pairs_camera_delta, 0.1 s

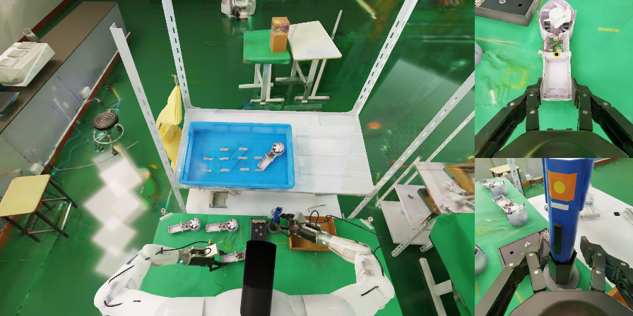R 204 323 1315, -75 -19 63, 59 -63 51, 54. L -58 513 1271, 72 29 62, 22 76 -61, 40. Camera 1335, 1 -63 -78

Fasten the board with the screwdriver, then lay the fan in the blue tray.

R: position x=+1 y=+2 z=+1 rotation rx=-0.2 ry=+0.1 rz=-0.1 grip=+1 | L: position x=+0 y=+0 z=+0 grip=-40
